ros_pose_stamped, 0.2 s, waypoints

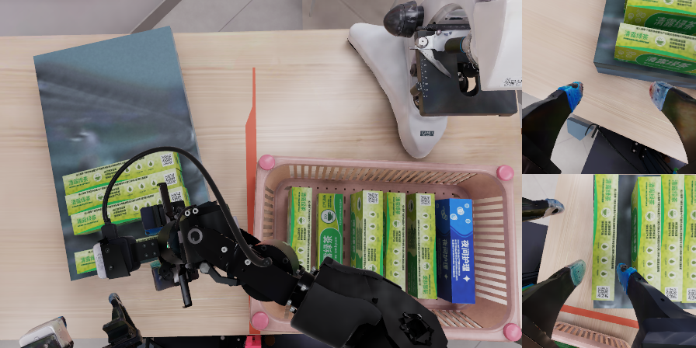R 260 144 145, -12 53 -84, 98 21 0, 41. L 168 252 124, 66 27 -70, 37 -93 -1, 80. Camera 292 -18 714, 13 -1 -99, -3 -100 0
right_pose: {position: {x: 0.2596, y: 0.1437, z: 0.1453}, orientation: {x: -0.601, y: -0.747, z: -0.178, w: 0.223}}
right_gripper: {position: 0.0406}
left_pose: {position: {x: 0.1675, y: 0.2521, z: 0.1241}, orientation: {x: -0.905, y: -0.175, z: -0.380, w: 0.077}}
left_gripper: {position: 0.0804}

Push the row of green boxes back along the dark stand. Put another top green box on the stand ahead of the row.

right_pose: {position: {x: 0.2619, y: 0.1440, z: 0.1478}, orientation: {x: -0.605, y: -0.744, z: -0.179, w: 0.219}}
right_gripper: {position: 0.0409}
left_pose: {position: {x: 0.1676, y: 0.2519, z: 0.1231}, orientation: {x: -0.908, y: -0.169, z: -0.376, w: 0.074}}
left_gripper: {position: 0.0800}
